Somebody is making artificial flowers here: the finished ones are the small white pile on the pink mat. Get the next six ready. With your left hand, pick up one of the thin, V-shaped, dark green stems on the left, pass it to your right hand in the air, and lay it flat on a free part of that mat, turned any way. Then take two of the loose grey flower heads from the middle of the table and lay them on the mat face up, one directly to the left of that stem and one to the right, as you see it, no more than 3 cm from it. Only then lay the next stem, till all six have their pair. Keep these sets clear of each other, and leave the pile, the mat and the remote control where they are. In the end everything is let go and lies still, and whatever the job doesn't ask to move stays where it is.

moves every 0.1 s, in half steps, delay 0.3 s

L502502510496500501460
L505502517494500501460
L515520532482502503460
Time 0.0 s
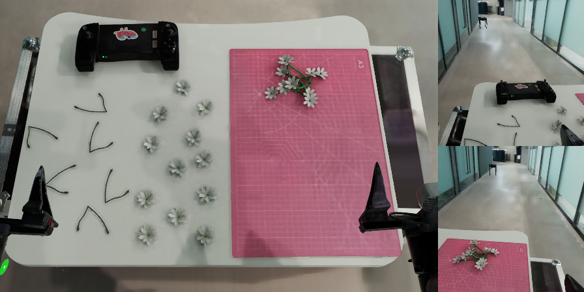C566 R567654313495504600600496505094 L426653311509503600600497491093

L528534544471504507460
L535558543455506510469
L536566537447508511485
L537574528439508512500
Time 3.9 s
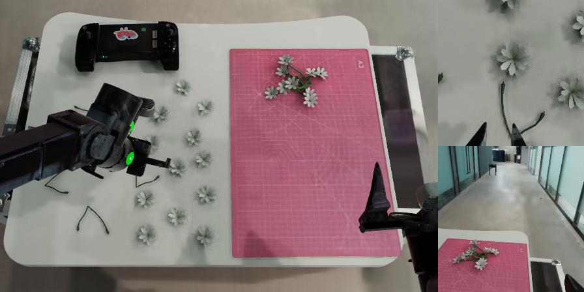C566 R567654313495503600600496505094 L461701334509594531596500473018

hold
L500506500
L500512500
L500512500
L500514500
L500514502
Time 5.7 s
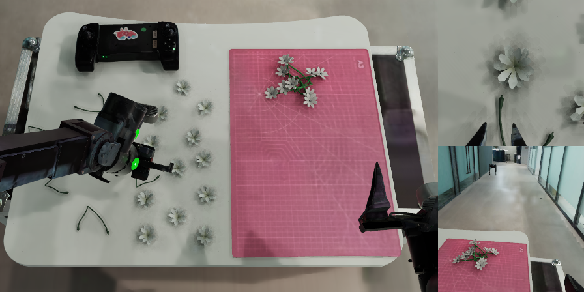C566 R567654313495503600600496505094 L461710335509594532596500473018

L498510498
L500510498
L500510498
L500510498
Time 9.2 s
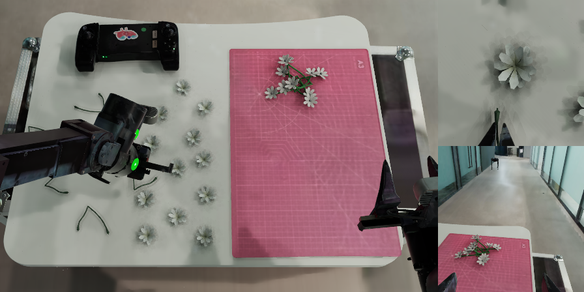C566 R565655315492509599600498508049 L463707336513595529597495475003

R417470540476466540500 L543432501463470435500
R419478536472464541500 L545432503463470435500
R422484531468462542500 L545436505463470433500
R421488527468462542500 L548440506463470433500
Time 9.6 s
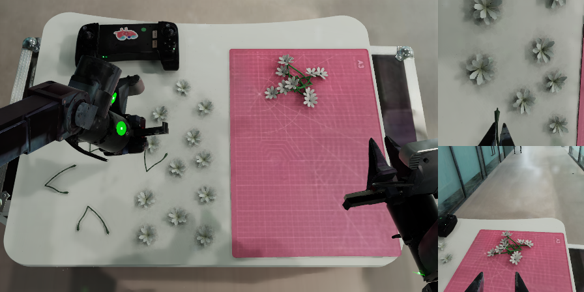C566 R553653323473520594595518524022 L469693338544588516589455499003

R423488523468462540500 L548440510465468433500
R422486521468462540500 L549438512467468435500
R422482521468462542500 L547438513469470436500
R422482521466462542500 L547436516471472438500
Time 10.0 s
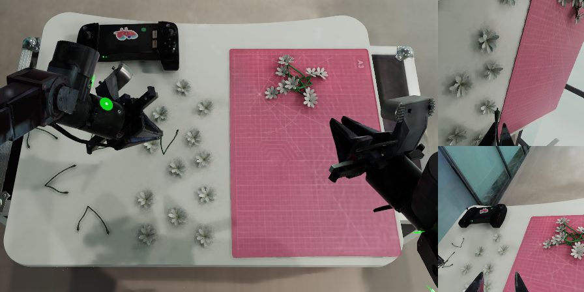C566 R539652329446529579580548537022 L477683338574567510562427530003

R420482521468462542500 L543436517474474441500
R416482520468460542500 L541434517477476445500
R418482520472464537500 L543438515477480449500
R422480517475468533500 L543438515480480453500
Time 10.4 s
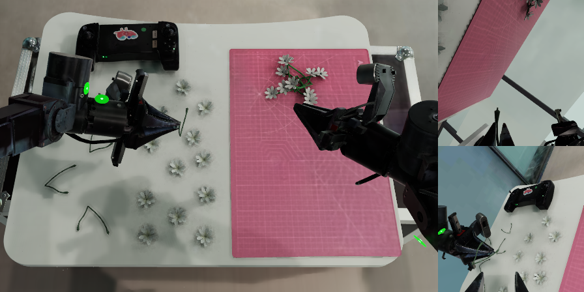C566 R525651334423528558555574538022 L485676340591539516525420555003

R432482515480476528500 L541438515483482456500
R439484514486480523500 L537440518486482462500
R457488511490486516500 L529448517489484469500
R469488509493490509500 L525456514492486477500
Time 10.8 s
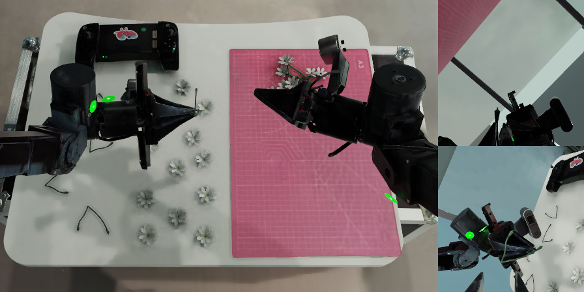C566 R510649338409518537531589532022 L493668341596516523496427568003

R485490505497496505500 L512470510498492486500
R494494501 L503480508501494494500
R498496500 L499486506
R500496500 L499488506504496497500
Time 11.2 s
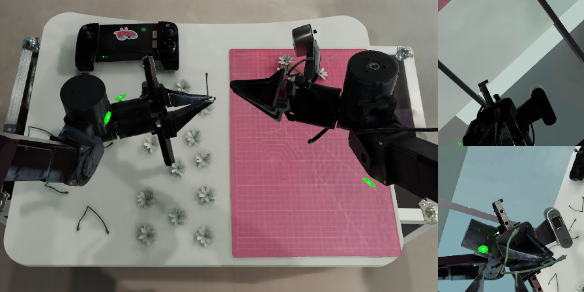C566 R504648340406514530523593528022 L498663343596504529481434573003

L499488504
L499486504506498499500
L499490504
L498492502
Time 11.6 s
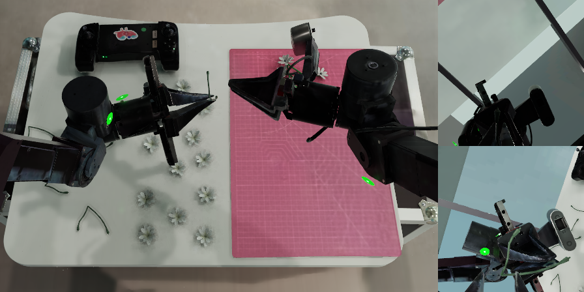C566 R504648339406514530523593528022 L498663343595504530480435573003

L498494502
L500496502
hold
hold
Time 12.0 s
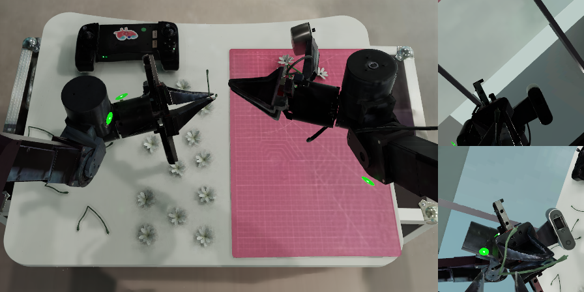C566 R504648340406514530523593528022 L498662344595503530479434572003

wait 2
R485504505496502503500
R469506509490506504500
R462510514488506504500
R463508518490506504500
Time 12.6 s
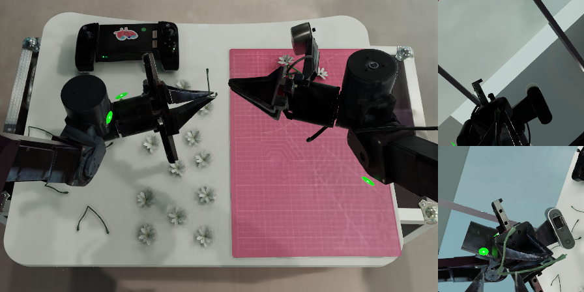C566 R503648340406513531522593528022 L498662344595503530479434572003

R470504515494504503500
R478502512
R487502508500502500478
R495502505500502500478
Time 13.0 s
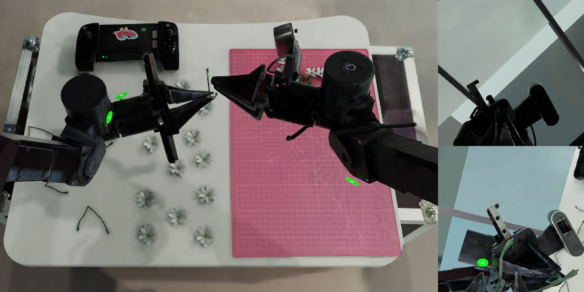C566 R496650342406513533521595522022 L498662344595503530479434572003

R499502504500500500490
hold
hold
hold
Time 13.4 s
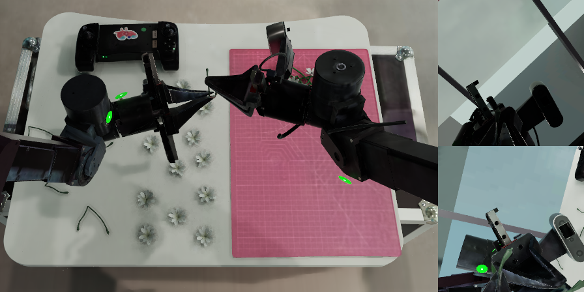C566 R495650342407513533521595522001 L498662344595503531479434572003

hold
hold
hold
hold
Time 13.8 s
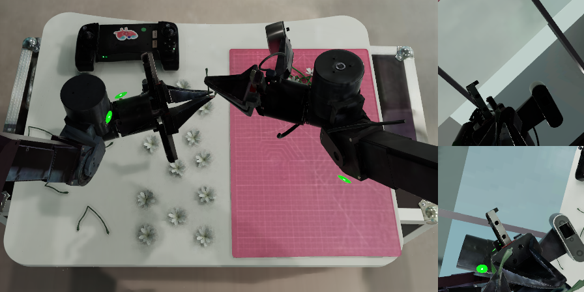C566 R494650342406513533521595522001 L498662344595503531479434572003

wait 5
L502498498500502498515
L502498498500502498515
L500500500500500500510
L495502507
L495504509
L497502507
L499502504
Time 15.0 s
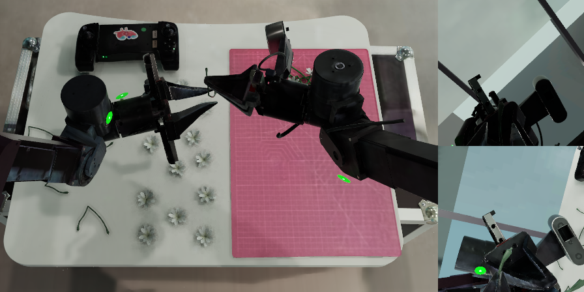C566 R495650343407513533521595522001 L499661343596502529480433572017

R520502489 L478506500
R541504479 L455510495503500504500
R573520462502500486500 L436520494511510518500
R591534448503500469500 L432526495521518531500
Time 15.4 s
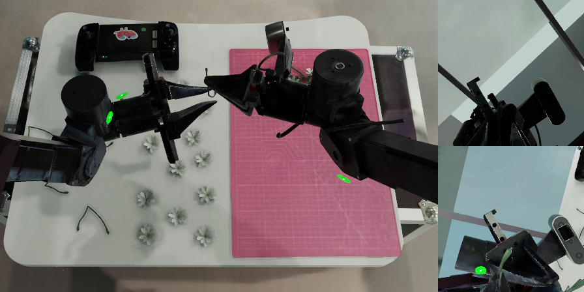C566 R495650342407514533521595521001 L498662344595503530479434572017

R593552440501500455500 L440534494522522537500
R589566437497498448500 L450536492520522537500
R587576435498498441500 L458534491520522537500
R589582437497500436500 L462532490520522535500
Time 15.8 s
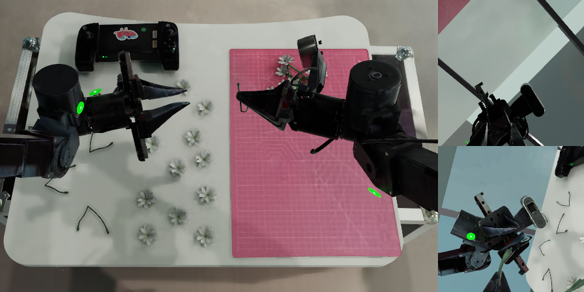C566 R511654335410526535536590523001 L484665345596515526494426567017

R589586437498500429500 L458534491523524539500
R590588434498500427500 L456536491523526543500
R590592434498500425500 L448544494527528550500
R591594436498500425500 L444550493528530556500
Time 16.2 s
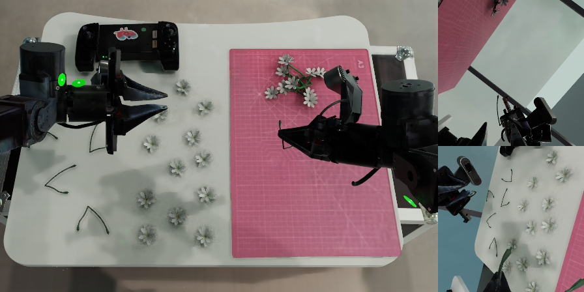C566 R527665324427558536567570524001 L477670345593534517519419555017

R589600439496502430500 L439552496532532560500
R587604439497502432500 L437550496533534562500
R577606449498502441500 L437552500533536563500
R566604461500502451500 L436550503533536565500
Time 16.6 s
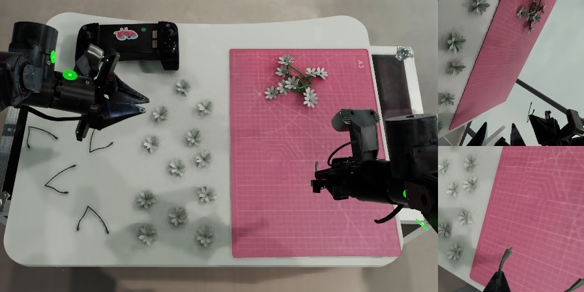C566 R543681313460584537591533525001 L467676346579561511554423534017

R543590479503502469500 L434552507535534565500
R525578490502500486500 L434552507535534563500
R510552500 L433552511534534561500
R503536504 L432550517534532561500
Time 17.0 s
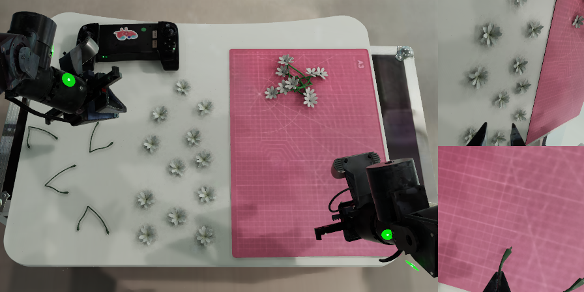C566 R555700304488593535597503525001 L455685348551585514585448505017

R500518502 L438548518529528552500
R501510496 L446546519525524542500
R501504494 L464538516519518529500
R503506491 L476532512513512520500
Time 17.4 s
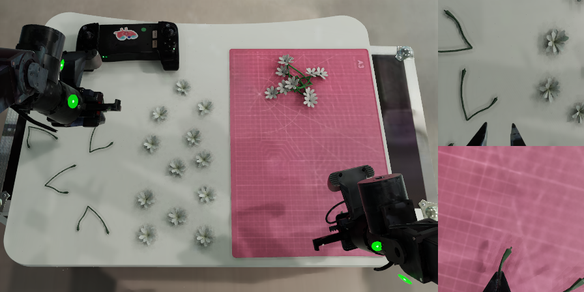C566 R555708305489592537597501526001 L443695349521595524597483480017

R503506491 L489520508506506511500
R503506491 L496510503501504506500
R503504493 L502504498
R501504496 L502504498
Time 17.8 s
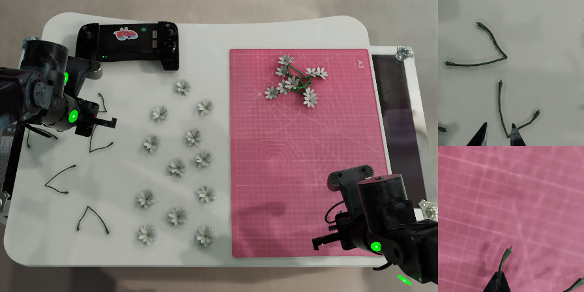C566 R555708305489592537597501526001 L437701352510594532596499472017

R501502496 L502504498
L500504498
hold
hold
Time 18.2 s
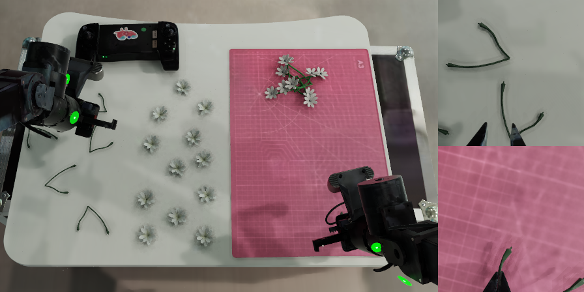C566 R556708304489593536597501525001 L437701352510594532596500471017

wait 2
R500504500
R498506500
R498508502
R499508504
R499508504
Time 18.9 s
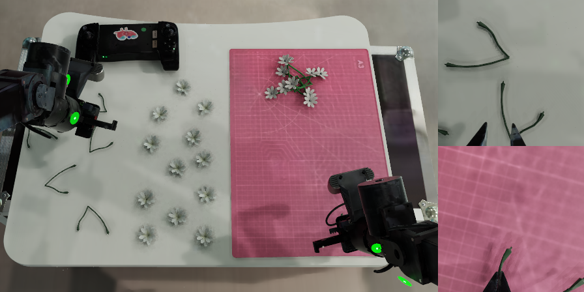C566 R556709303490593535597501525001 L437701352510594531596500471017

R499508504
R497506505
R497506505
R500500500
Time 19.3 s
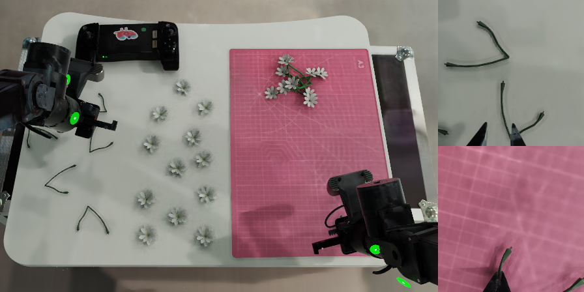C566 R556711303490593535597501525001 L437701352510594531596500471017

R500500500
hold
hold
R500502500498500500514
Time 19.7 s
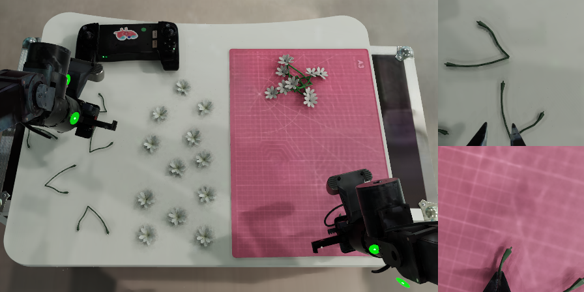C566 R556711304489593536597501525001 L437701352510595531596500471017

R500502500498500500514
R498500498500500500510
hold
hold
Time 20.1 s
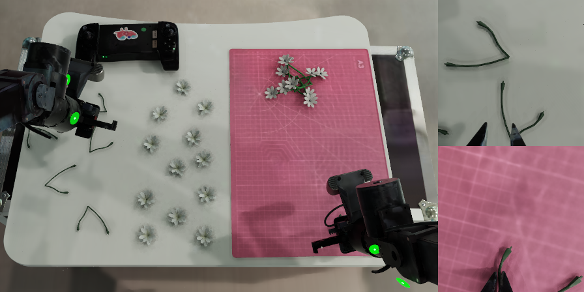C566 R556711304489593536597502525012 L437701352510595531596500471017

hold
hold
hold
hold
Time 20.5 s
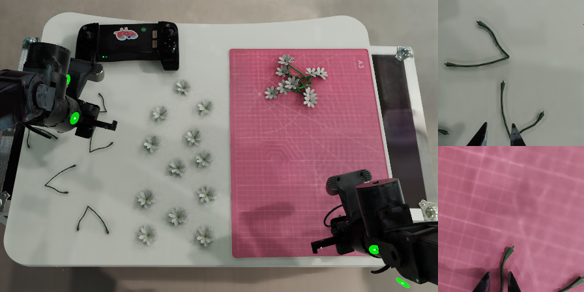C566 R556711304489593536597502525013 L437701352510595531596500471017

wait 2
R496484501
R490466500
R446452503498490500529
R407448503498482500529
R379456502496472501518
R375468503495468497500
R369480504495460497500
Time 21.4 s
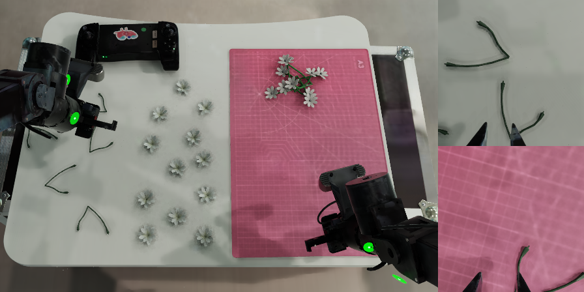C566 R546703304487593535595501532039 L437701352510595531596500471017

R367484506497456496500
R367488506499454496500
R365492504497452496500
R369496504497454496500
